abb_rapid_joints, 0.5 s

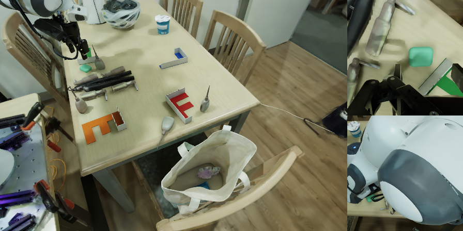R joints 40 26 10 -127 6 155 15, 346 439 101, -7 11 -99, -48 87 13, 72. Camera 353 -426 584, 31 54 -78, 87 -50 0
MoveAbsJ [40.2,26.4,9.7,-127.1,6.2,155.3,15.2], vmax, fine, tool0;
g_MoveTo 72.1;

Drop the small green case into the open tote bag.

MoveAbsJ [40.4,28.6,9.4,-124.1,5.6,154.5,15.8], vmax, fine, tool0;
g_MoveTo 72.6;
